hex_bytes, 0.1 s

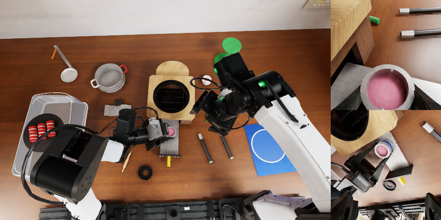R 108 588 199, -39 92 4, 76 35 -56, 74. L 10 764 206, 88 43 23, 24 1 -97, 44. Camera 796, 0 93 36, 100 0 0

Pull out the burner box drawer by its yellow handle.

80080080080080080039D8308007DC806806806FFF
